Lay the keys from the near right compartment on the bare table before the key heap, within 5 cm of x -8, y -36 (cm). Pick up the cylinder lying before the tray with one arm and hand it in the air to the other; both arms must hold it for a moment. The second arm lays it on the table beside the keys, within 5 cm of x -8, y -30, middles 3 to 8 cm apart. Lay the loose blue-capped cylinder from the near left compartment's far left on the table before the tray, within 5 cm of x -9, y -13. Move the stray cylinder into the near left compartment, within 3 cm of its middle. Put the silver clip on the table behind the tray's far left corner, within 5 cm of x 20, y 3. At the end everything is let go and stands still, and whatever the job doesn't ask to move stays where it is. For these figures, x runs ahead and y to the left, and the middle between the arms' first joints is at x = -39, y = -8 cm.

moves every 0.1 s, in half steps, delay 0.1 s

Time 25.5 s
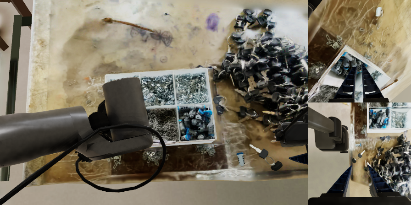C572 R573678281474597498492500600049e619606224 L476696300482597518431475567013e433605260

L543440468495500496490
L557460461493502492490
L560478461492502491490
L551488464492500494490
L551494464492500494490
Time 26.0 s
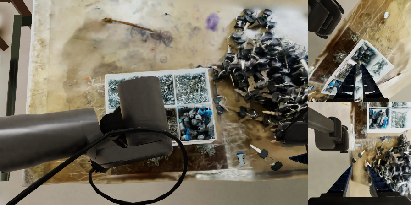C572 R573678281474597498492500600049e619606224 L489688290488599512430483569013e438601259

L557498461492500491490
L561500459492500491490
L539498477495500493490
L540502476495502493490
L552508467493500492490
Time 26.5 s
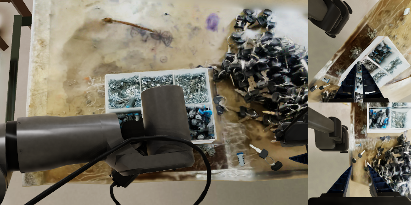C572 R573678281474597498492500600049e619606224 L500688283494600506429491570013e444602260

L556510462492500491490
L546524471493500492490
L540538476494500495490
L525532482
L511530493497500498490e504526511
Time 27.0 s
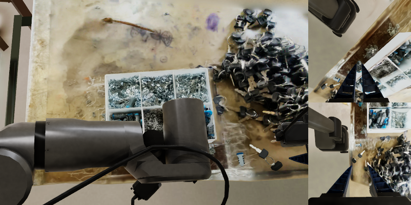C572 R573678281474597498492500600049e619606224 L511694275499600501429499570013e449605262

L504532498e500528510
L504534495
L504528495
L500522497
L500512497
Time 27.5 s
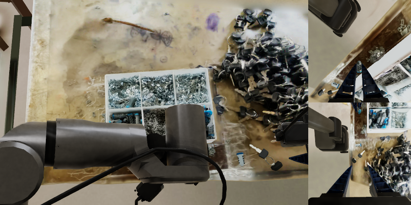C572 R573678281474597498492500600049e619606224 L512701275500600500428500570013e450610263

L500510497
L501512498
L498514499
L500514500
L500514500
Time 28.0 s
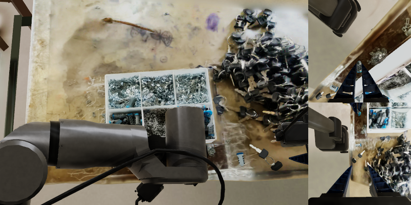C572 R573678281474597498492500600049e619606224 L512704275500600500429500570013e450611264

L500510500
L500506500500500500519
L500502500500500500519
L500500500500500500515
hold
